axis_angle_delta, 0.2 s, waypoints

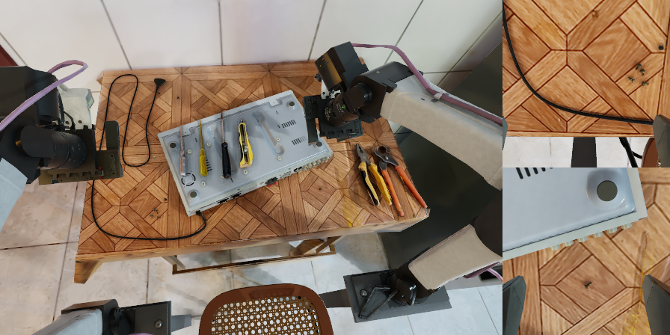R 347 -189 133, 40 -3 -92, 1 -100 4, 70. L 280 309 187, 46 0 -89, -1 -100 0, 86. Camera 2 66 694, 45 -11 -89, -13 -99 5

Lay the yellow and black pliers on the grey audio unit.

right position: -2.8 -8.0 -1.9; rotation: 0.33 0.37 0.87 4.7; gripper: 7.0
left gripper: 8.7
